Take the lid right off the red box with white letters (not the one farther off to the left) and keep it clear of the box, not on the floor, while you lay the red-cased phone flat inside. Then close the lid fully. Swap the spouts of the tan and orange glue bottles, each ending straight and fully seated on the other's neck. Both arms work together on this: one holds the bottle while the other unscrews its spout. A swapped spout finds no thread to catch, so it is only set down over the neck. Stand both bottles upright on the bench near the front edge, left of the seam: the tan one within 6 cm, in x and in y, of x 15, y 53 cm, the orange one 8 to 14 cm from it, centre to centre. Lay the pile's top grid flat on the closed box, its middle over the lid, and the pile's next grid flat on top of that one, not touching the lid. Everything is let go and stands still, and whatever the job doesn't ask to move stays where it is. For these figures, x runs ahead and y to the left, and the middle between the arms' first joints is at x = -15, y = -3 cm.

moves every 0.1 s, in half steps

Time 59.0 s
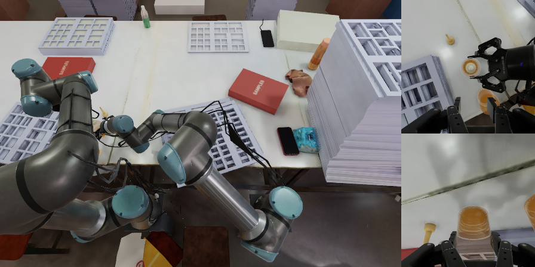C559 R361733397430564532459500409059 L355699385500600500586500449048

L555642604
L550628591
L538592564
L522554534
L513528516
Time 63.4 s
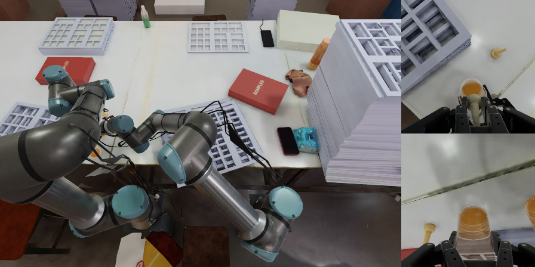C559 R361734397430564532459500409059 L361717397500600500573500568026

L502492501500428500490
L502492501500428500490
L502492501500430500490
L501492503500430500490
L501492503502430501490
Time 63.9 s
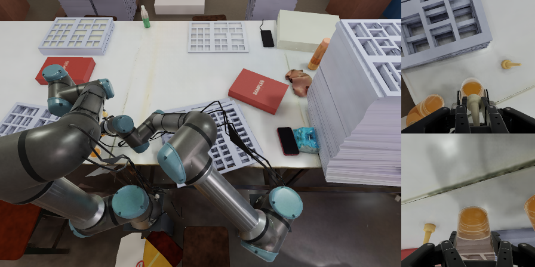C559 R361734397430564532459500409059 L361717397500600499543500590026

L501490503502430501490
L502490501502428501490
L502490501500428500490
L502490501500428500490
L502492501500430500490
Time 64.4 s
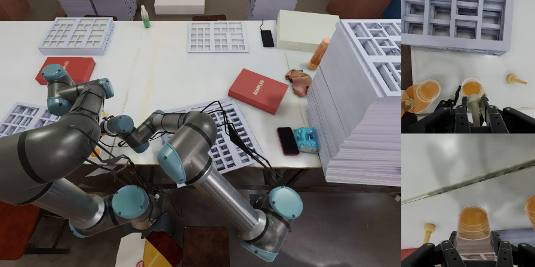C559 R361734397430564532459500409059 L361716397500600500507500600026

L501490503500430500490
L501492503500430500490
L501482503500446500490
L501474503500464500490
L502466501500478500490
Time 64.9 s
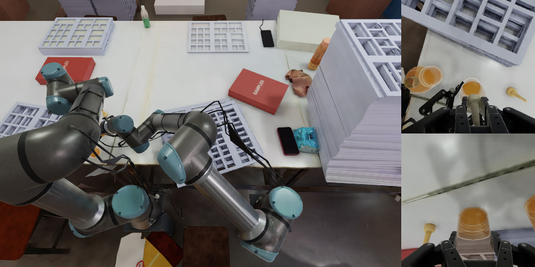C559 R361734397430564532459500409059 L361714397500600499477501597026

L502462501502490501490
L502468501
L502476501
L501484503
L501490503
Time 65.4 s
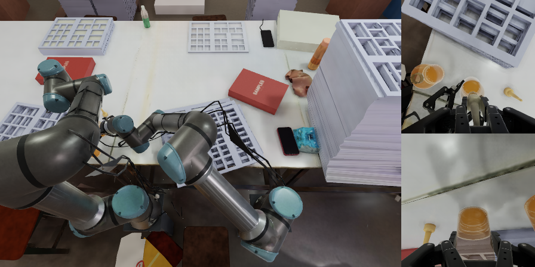C559 R361734397430564532459500409059 L361711397500600500473500596026

L501494503
L501496503
hold
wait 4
L499502497498498499490
L499502493500490500490
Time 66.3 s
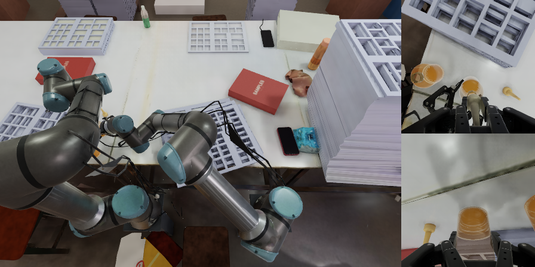C559 R361734397430564532459500409059 L361710397500600500473500596026

L498502488500480500490
L497502481500466500490
L498502475500454500490
L496502470500440500490
L496502463500430500490
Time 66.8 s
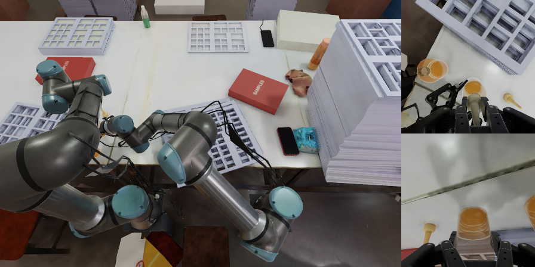C559 R361734397430564532459500409059 L361710395500600500456500590026

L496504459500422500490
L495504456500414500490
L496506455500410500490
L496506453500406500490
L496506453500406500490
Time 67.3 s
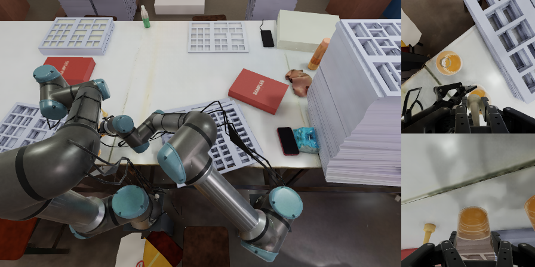C559 R361734397430564532459500409059 L361710389500600500422500562024

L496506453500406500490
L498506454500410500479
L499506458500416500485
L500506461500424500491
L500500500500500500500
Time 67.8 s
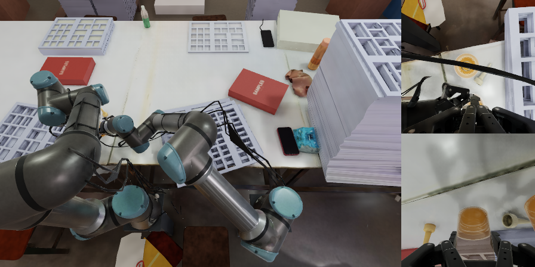C559 R361734397430564532459500409059 L361711383500600500403500523000

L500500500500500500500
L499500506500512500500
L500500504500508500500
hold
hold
